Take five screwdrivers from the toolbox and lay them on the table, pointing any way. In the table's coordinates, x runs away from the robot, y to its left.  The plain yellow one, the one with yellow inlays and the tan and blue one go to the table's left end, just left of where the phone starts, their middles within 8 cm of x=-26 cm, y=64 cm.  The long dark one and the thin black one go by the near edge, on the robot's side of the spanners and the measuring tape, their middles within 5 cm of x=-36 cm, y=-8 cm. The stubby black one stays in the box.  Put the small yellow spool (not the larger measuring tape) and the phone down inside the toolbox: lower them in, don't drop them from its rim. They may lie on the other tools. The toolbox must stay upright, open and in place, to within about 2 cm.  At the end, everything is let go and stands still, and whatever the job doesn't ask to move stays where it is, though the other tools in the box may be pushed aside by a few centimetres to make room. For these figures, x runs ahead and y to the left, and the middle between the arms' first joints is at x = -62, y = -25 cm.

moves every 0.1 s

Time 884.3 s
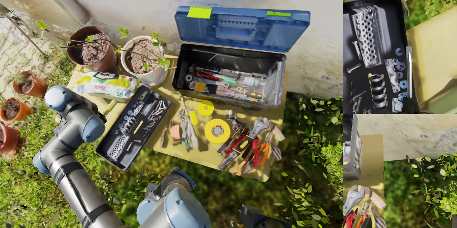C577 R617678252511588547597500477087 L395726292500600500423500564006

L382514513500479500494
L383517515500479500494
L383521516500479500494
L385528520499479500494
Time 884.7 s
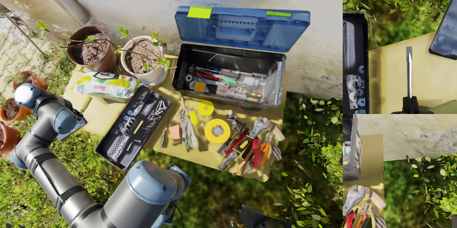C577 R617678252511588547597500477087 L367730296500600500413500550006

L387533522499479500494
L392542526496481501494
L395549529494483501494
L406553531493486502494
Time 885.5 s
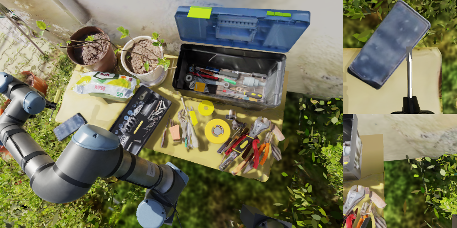C577 R617678252511588547597500477087 L323750309498600492404500527006

L478523511497497501494
L488514506
L495508502
L497505501
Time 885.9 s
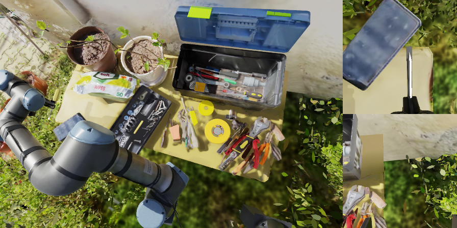C577 R617678252511588547597500477087 L319754312497599490403500525006

L499503500
L499502500
hold
hold
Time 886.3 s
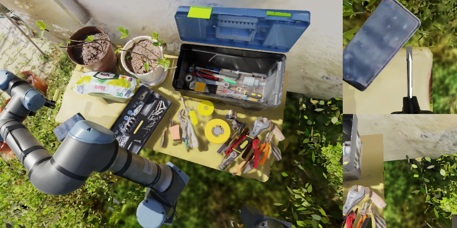C577 R617678252511588547597500477087 L319755312497599490403500525006

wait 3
L500510502
L500521504
L499539507
L499554509
L498558510
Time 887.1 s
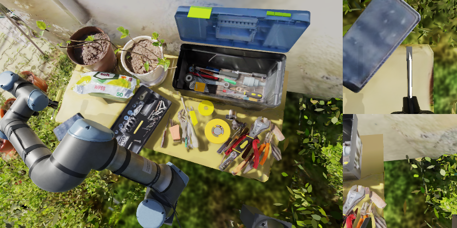C577 R617678252511588547597500477087 L318762313497599490403500525006

L498558510
L499550508
L500542505
L501534503
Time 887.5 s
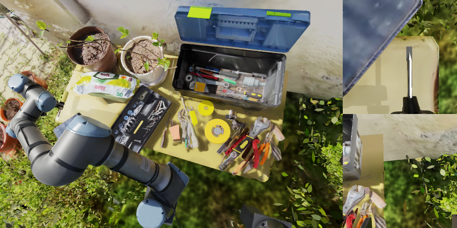C577 R617678252511588547597500477087 L318774315497599490403500525006

L501528501
L501521501500499499514
L501516500500499499513
L501510500500500499513
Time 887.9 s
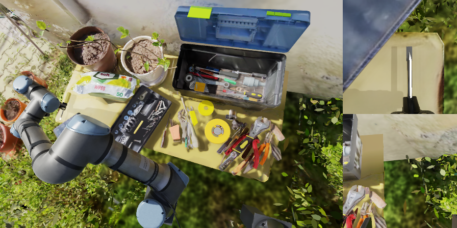C577 R617678252511588547597500477087 L318780316497599490403500524008

L501506500500500500513
L501504499500500500508
L501503499
L501502499
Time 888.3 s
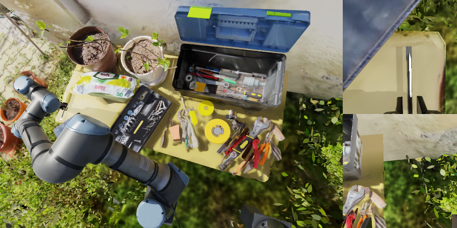C577 R617678252511588547597500477087 L318781316497599490403500524019

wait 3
L500489500
L500478500
L506465494499506500540
L511452489500512501540
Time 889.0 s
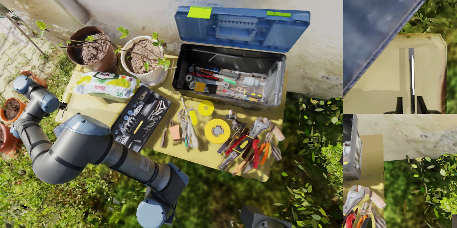C577 R617678252511588547597500477087 L318778315498599489403501526019

L525454475499528502540
L540460463498541502540
L546467456497548503540
L549473453497551503540
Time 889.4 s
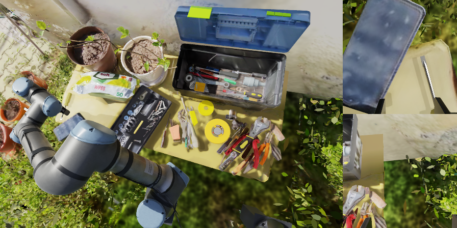C577 R617678252511588547597500477087 L326768307493599489415500552058

L544479458497546503530
L538483463497540502528
L526488474498527502522
L516491484499517501510
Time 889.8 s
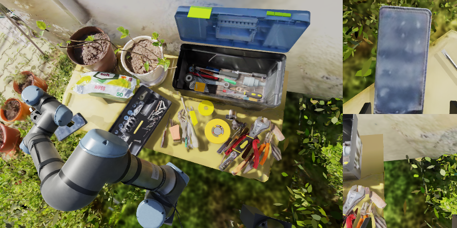C577 R617678252511588547597500477087 L335765299488599490436500577085

L509494491499509501500
L504495496500504500500
L501496498
L500497499
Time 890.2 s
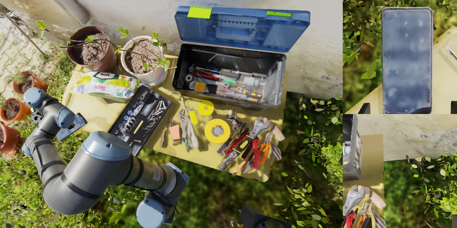C577 R617678252511588547597500477087 L338764297487599490442500581087

L500497500
hold
hold
hold
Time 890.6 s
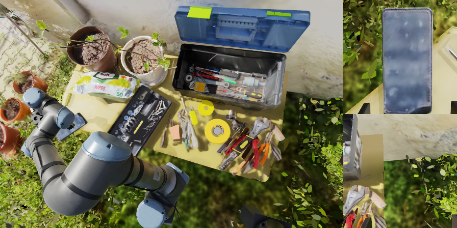C577 R617678252511588547597500477087 L338763297488599491442500581087

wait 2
L497511499
L496522498500501501500
L495535497
L495545495500502500500
L496544495
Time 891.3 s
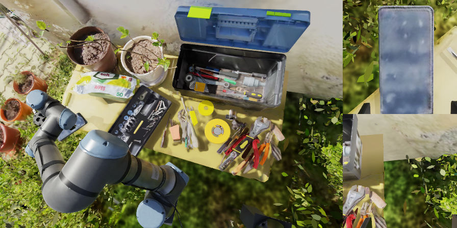C577 R617678252511588547597500477087 L336769296487599491442499582087

L496540496
L497535496
L498531497
L498528497
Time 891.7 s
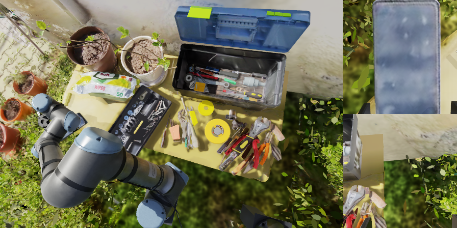C577 R617678252511588547597500477087 L335777296487599491443499582087

L499525497
L499520497
L500516498
L500511498
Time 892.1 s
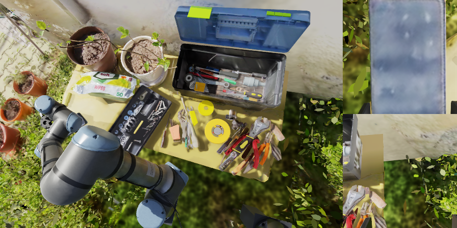C577 R617678252511588547597500477087 L335782295487599491443499582087

L501508499
L501505499499501500460
L501504499499501500460
L501503499499501500460
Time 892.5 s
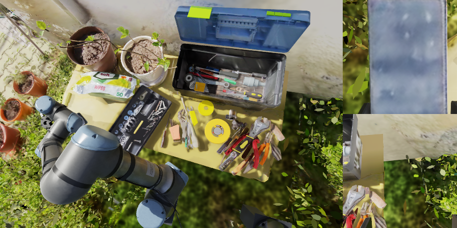C577 R617678252511588547597500477087 L334783295486599491443500582082

L502503499
L503495500500500499460
L505483501500500499460
L506472502500500499460
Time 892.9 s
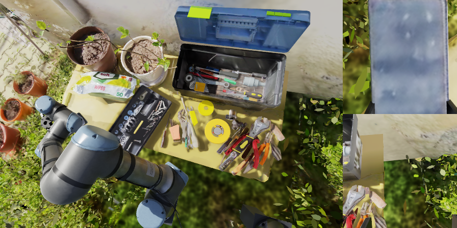C577 R617678252511588547597500477087 L335782295487599491443500582076

L506461504500500500460
L506452506
L506447506
L506449505
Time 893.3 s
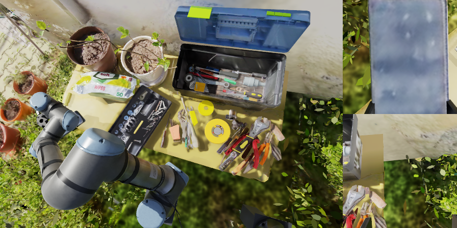C577 R617678252511588547597500477087 L337772296487599491443501582076

L505453505
L504465504
L502476503
L501486502
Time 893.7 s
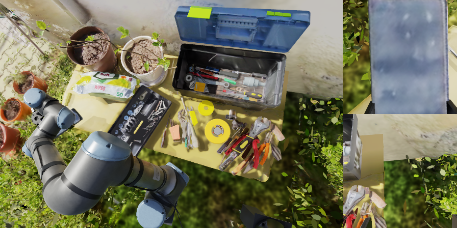C577 R617678252511588547597500477087 L338763297487599490443501582076

L500491501
L500495501
L500496501
L500497501
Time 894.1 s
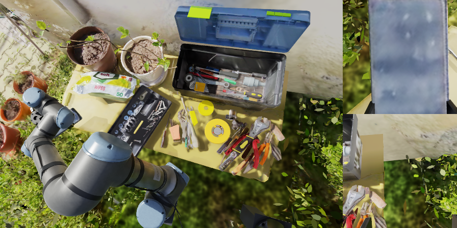C577 R617678252511588547597500477087 L338762297487599491443500582076

L500498501
hold
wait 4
L507492498501501499490
L514484497501501498490
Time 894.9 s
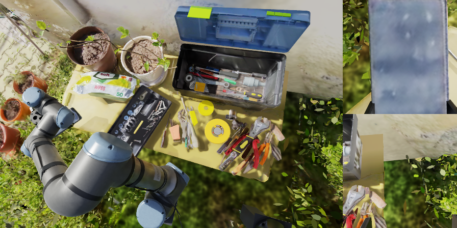C577 R617678252511588547597500477087 L338761297487599491443500582076

L529468495503502496490
L542457493504503494490
L558445491505504492490
L571438489506505490490
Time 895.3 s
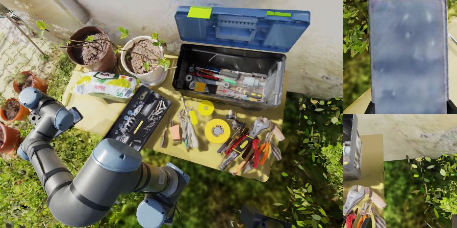C577 R617678252511588547597500477087 L347751296491599494445500583076

L583438488506507490490
L592440487505508490490
L599447487504509493490
L604453487502511495490
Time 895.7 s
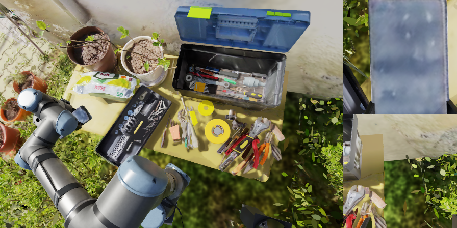C577 R617678252511588547597500477087 L365738293498600499449500586076

L608463487501512497490
L611471486501512498490
L613478486500513499490
L614483486500513499490
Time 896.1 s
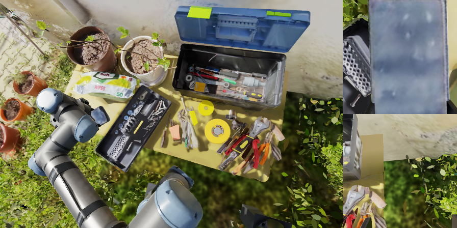C577 R617678252511588547597500477087 L391728290500600500458500591076

L615486486500513500490
L615488486500513500490
L615489486500512500490
L615489486500512500490
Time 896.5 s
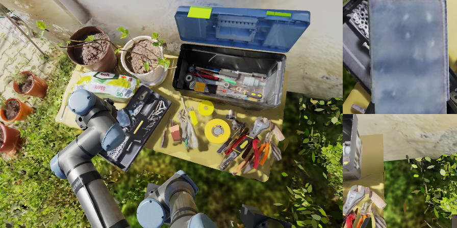C577 R617678252511588547597500477087 L422724287500600500469500595076

L614489486500512500490
L614489485499513499490
L614489485499513499490
L614489486499513499490
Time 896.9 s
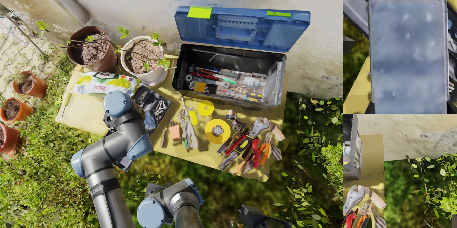C577 R617678252511588547597500477087 L449721285500600500480500598076

L615489490500513500490
L615489494500513500490
L614489504500513500490
L613490512500514500490
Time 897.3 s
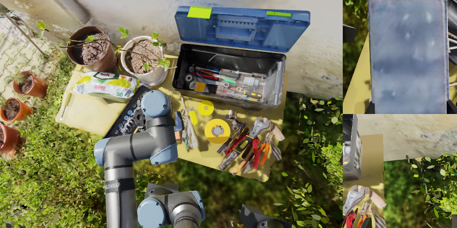C577 R617678252511588547597500477087 L477718283500600500490500600076

L610492525500514501490
L607493536500514502490
L602495549500513504490
L597497559500513505490
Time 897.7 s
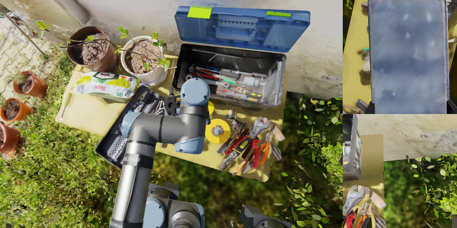C577 R617678252511588547597500477087 L502716291498600500502500600076

L590499570500512505490
L585501578500512505490
L579504584500512505490
L575506588500512505490
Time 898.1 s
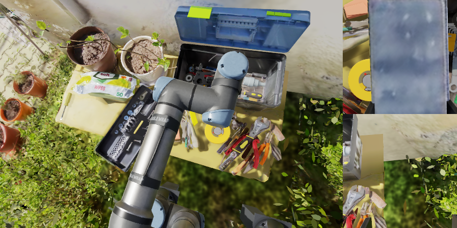C577 R617678252511588547597500477087 L523715310494600501512500599076

L561522589501512507490
L548536589501512508490
L519558574502509511490
L494575559502506512490
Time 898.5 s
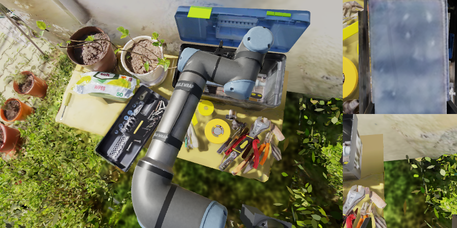C577 R617678252511588547597500477087 L534723330488599503521500598076

L472588542503504513490
L458595530503502514490
L453598520502501511490
L454598514501500508490
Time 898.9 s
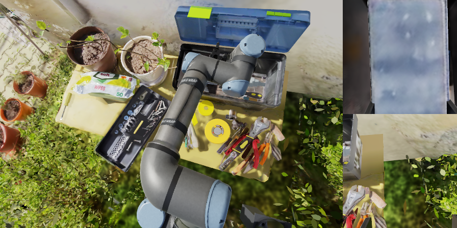C577 R617678252511588547597500477087 L527744339478597506524499597076

L462588509500500505490
L470579506
L478563504
L484550502
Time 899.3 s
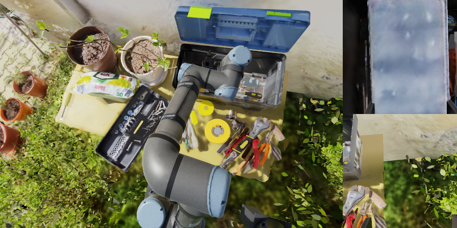C577 R617678252511588547597500477087 L519763341475597506524500597076

L488539501
L490532501
L492524500500500500514
L494518500500500500512
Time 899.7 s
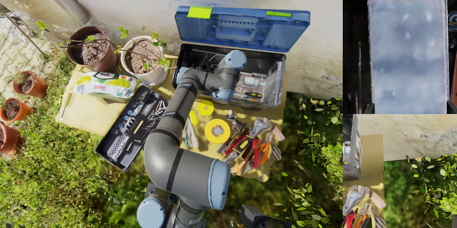C577 R617678252511588547597500477087 L517770342475596507524500597076

L496512499500500500512
L497508499499500500512
L498506499499500500512
L498505499
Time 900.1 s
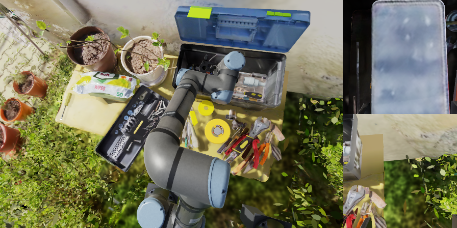C577 R617678252511588547597500477087 L517772342475596507524499597087

L498504499
L499503499
L499502499
hold
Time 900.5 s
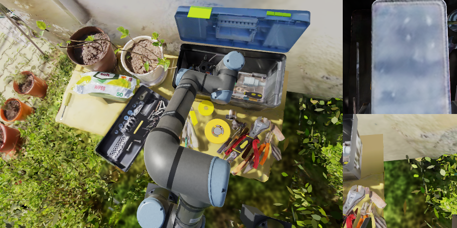C577 R617678252511588547597500477087 L516772342475597506524500597087

hold
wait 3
L503488499
L507476499
L524463494500500498460
